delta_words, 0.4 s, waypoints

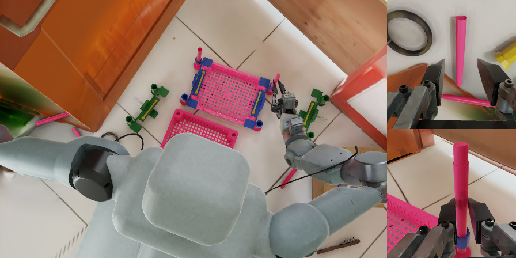R 291 1647 429, -18 38 91, 98 -1 19, 15. L -376 1717 184, -20 94 28, -82 0 -58, 37. Camera 1792, 0 99 16, 100 0 0

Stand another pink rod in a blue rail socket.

R right 3 down 10 near 2 tipaway 1 close 15 L tipaway 0 open 1
